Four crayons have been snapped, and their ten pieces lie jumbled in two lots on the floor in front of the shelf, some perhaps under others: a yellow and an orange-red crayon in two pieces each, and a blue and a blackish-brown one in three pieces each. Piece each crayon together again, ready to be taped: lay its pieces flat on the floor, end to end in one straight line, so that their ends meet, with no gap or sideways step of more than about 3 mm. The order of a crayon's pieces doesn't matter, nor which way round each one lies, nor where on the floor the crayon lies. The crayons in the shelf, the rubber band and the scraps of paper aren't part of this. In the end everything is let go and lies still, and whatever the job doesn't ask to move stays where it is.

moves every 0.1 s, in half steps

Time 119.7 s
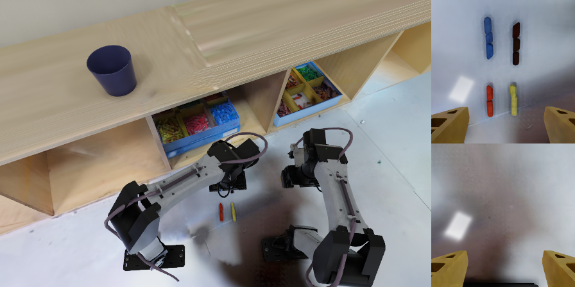C560 R569703329497599510600502506059 L508699325504599512600495504059

L496494487498498502500
L493504491
L491510491497498504500
L487516490495498507500
L483520490495498507500
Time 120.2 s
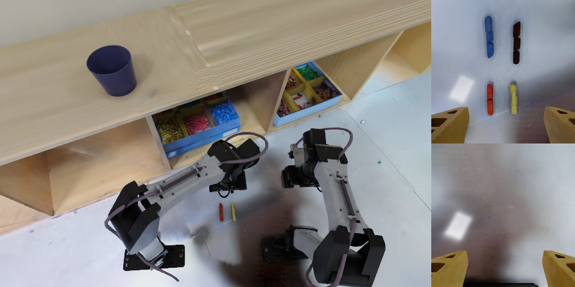C560 R569703329497599510600502506059 L508699325504599512600496504059

L481526489495498509500
L481528489493500509500
L487522490495500507500
L489518490495500507500
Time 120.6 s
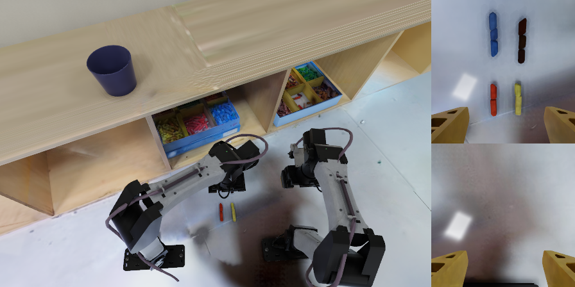C560 R569703329497599510600502506059 L507701325501599511600498504059

L489514490495500505500
L491512491
L491512491
L491512491
L491512491
L491512491
L491512491
L491510493
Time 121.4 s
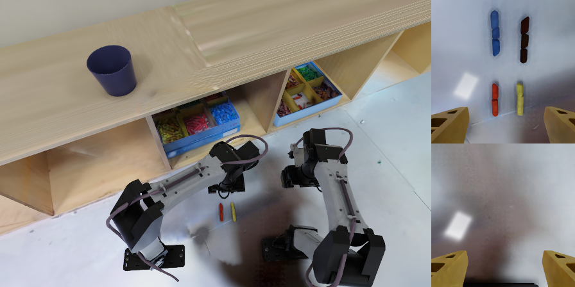C560 R569703329497599510600502506059 L507702324500599510600500504059

L495506495
L497504495
L497502495
L497502495
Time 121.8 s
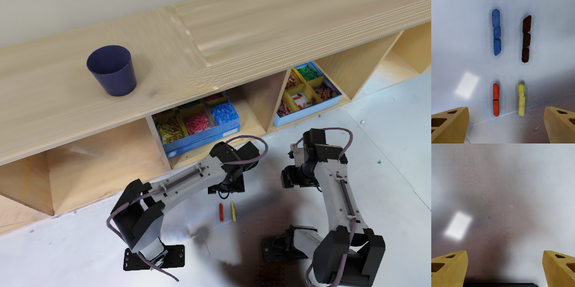C560 R569703329497599510600502506059 L507702324500600510600500504059

L497502495
L497502495
L497502495
L496502497
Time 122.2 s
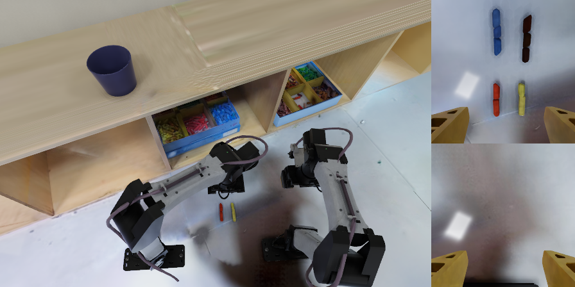C560 R569703329497599510600502506059 L507702324500600510600500504059

L496502497
L496502497
L496500497
L497500495
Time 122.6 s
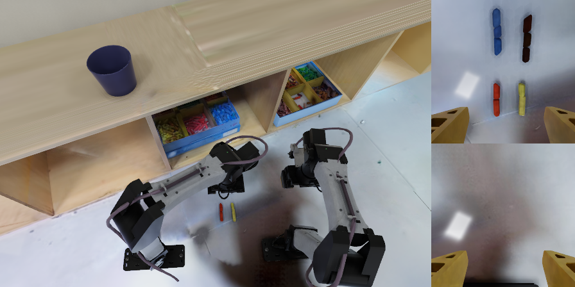C560 R569703329497599510600502506059 L507702324499600510600500504059

L498500498
hold
hold
hold
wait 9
done
